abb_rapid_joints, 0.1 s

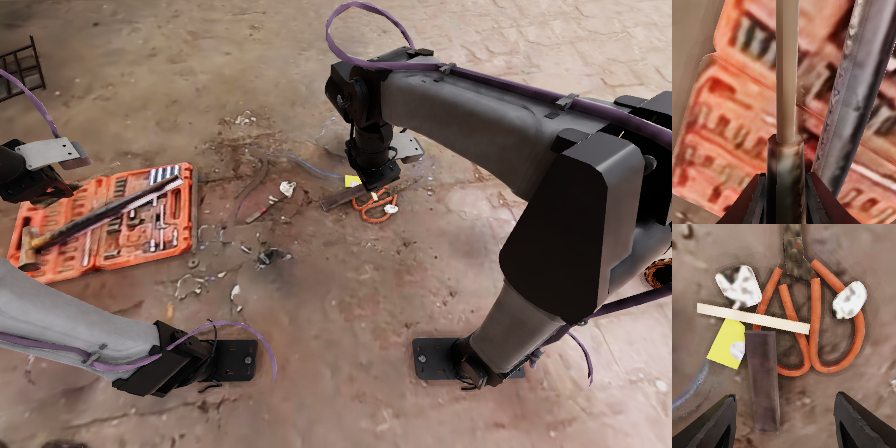R joints 30 114 94 -67 9 97, 350 -78 106, 11 -11 -99, -92 -39 -6, 51. L joints 44 119 104 -65 2 93, 320 553 120, 14 9 -99, -75 -65 -16, 19. Camera 60 -1 554, 38 0 -92, -1 -100 0
T_ROB_R: MoveAbsJ [29.8,114.0,93.6,-66.9,8.9,96.8], vmax, fine, tool0;
T_ROB_R: g_MoveTo 50.8;
T_ROB_L: MoveAbsJ [43.9,119.0,103.8,-65.4,2.1,93.3], vmax, fine, tool0;
T_ROB_L: g_MoveTo 19.3;

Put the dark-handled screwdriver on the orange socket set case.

T_ROB_R: MoveAbsJ [33.0,120.3,98.5,-69.6,9.7,100.2], vmax, fine, tool0;
T_ROB_R: g_MoveTo 50.1;
T_ROB_L: MoveAbsJ [47.3,125.9,113.0,-68.8,5.5,101.3], vmax, fine, tool0;
T_ROB_L: g_MoveTo 0.0;
